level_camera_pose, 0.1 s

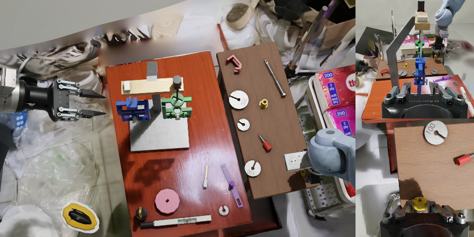R 354 1326 257, 7 100 4, -14 -3 99, 27. L -176 1044 358, 87 50 6, 8 0 -100, 38. Camera 1352, 0 95 30, 100 0 0
R589832314507600504486497599027 L456761339587550506508500400038

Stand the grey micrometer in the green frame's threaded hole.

R585822316500600504487496599000
